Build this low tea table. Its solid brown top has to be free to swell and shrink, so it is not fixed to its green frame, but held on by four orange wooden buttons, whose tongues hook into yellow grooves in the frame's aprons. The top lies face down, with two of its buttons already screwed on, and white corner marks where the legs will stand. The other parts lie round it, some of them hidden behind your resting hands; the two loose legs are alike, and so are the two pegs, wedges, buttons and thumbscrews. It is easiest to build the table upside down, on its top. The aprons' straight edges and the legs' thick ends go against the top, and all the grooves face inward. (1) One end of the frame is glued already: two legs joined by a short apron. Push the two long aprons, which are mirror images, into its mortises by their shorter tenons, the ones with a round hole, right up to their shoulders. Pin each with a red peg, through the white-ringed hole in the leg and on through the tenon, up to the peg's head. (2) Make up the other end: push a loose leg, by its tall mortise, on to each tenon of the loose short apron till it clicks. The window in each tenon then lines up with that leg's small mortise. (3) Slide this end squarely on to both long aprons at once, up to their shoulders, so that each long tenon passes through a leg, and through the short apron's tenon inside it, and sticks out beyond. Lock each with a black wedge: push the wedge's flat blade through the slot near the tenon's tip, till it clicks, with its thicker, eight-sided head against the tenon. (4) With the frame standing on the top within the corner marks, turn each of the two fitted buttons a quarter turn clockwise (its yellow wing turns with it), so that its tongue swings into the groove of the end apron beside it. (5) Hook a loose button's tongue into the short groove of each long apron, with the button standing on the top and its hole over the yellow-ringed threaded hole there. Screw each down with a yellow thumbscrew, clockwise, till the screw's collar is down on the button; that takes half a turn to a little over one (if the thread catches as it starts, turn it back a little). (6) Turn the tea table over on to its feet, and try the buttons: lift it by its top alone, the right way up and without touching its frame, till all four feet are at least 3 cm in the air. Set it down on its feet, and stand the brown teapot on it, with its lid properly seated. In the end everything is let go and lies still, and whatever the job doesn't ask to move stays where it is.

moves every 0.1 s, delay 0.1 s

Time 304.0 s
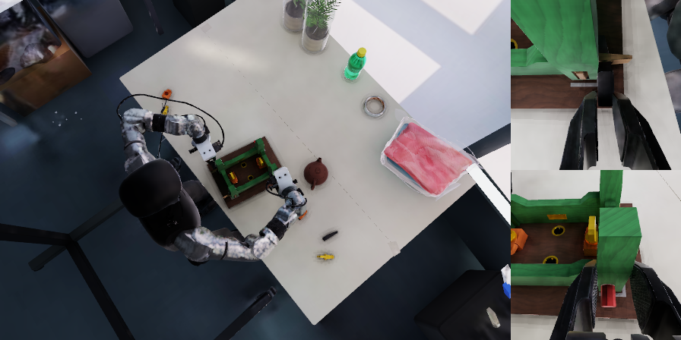C575 R512797330461550577589499546026e498763263 L458803337529580447412501453012e399758360

R499500502 L504501492
R498500503 L504501493
R498500504 L503501494
R497500505 L504501493
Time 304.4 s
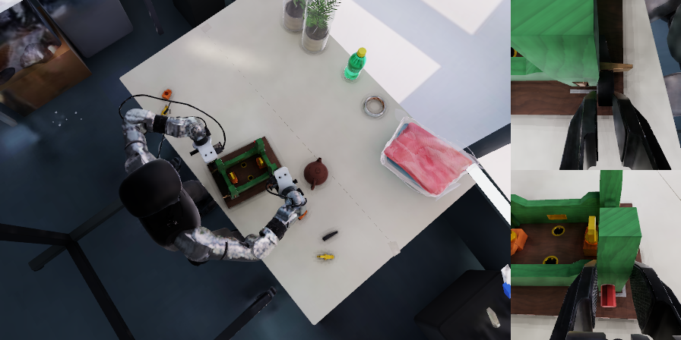C575 R512797330461550577589500546026e498763263 L459803336529581448413500452012e401758361

R497500505 L503501494
R497500505 L503501494
R499500502 L501501497
R500500499 L500501500
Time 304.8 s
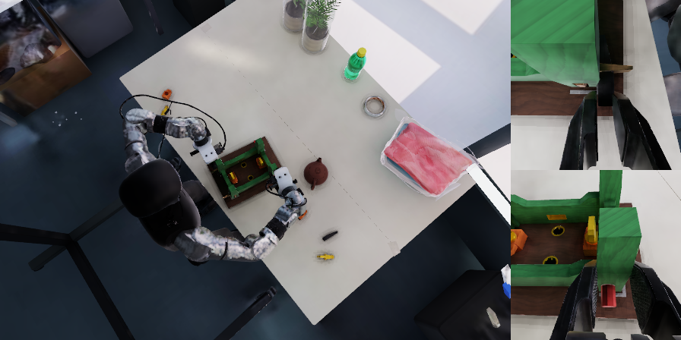C575 R512797331461550577589500545026e498763262 L459803336528581449413500451012e401758361

hold
hold
hold
hold
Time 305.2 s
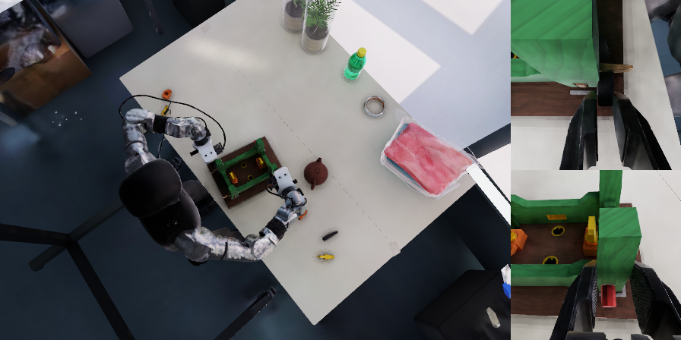C575 R512797330461550577589499545026e498763262 L459803336529581448412500452012e401758361

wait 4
R500501500500501501514
R500501500500501501510
R500501500500501501508
hold
